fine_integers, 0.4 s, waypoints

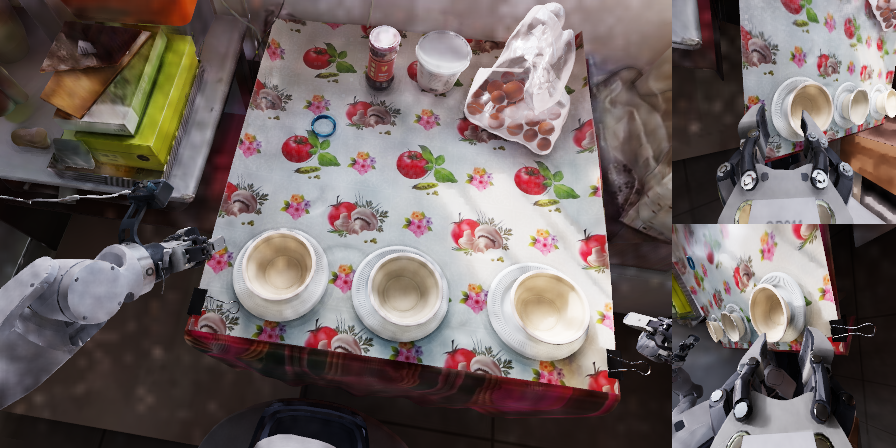R 381 -456 134, 44 42 -79, -28 -78 -56, 44. L 408 247 125, 61 -36 -71, 1 -89 46, 45. Camera 181 -11 845, 38 7 -92, 17 -99 0
38126,-45563,13373,-25001,5440,-4881,4376,40775,24667,12465,25450,2230,8542,4458

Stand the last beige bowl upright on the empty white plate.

done
